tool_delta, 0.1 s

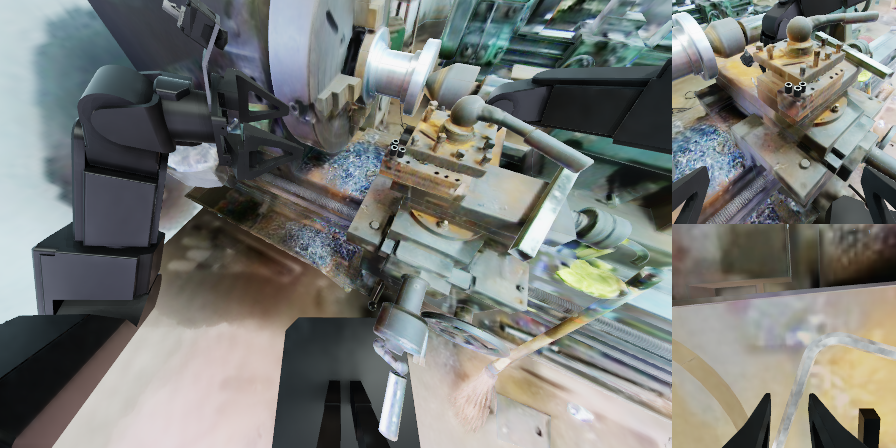R 303 396 422, -21 98 5, 54 7 84, 24. L -74 178 261, 89 35 28, 30 1 -95, 100. Base. Camera 1376, -1 87 50, 100 1 0

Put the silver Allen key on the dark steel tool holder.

R500500500500500500499 L500500500500500500499 B500500500
